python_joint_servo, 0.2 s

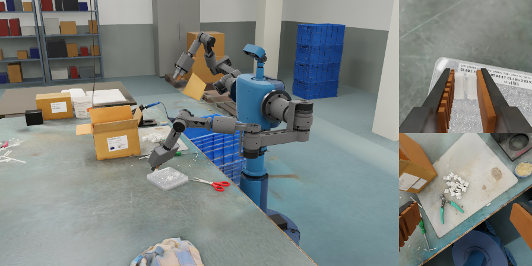R joints 63 7 -114 -73 -114 -103, 299 -497 348, 55 1 -83, -55 -74 -38, 68. L joints -1 88 -35 -107 61 29, 597 122 59, 28 -47 -83, -85 -52 1, 16. Camera 942 1678 811, -32 -88 -34, -94 34 0
right.servo_j([1.101, 0.122, -1.998, -1.279, -1.998, -1.792])
right.gripper.move(0.068)
left.servo_j([-0.020, 1.532, -0.618, -1.859, 1.068, 0.512])
left.gripper.move(0.016)

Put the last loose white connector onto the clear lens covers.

left.servo_j([-0.007, 1.529, -0.625, -1.851, 1.055, 0.514])
left.gripper.move(0.000)
